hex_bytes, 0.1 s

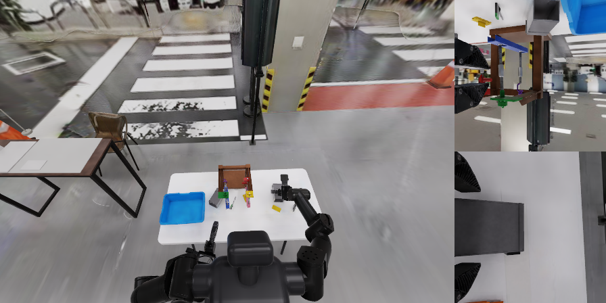R 364 1320 707, 1 86 51, 100 1 -4, 89. L -106 1169 407, 22 0 98, -1 -100 0, 18. Camera 1376, -2 76 65, 100 3 0

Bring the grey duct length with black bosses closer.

7F48038197FF7F9803244800800800800800800D30
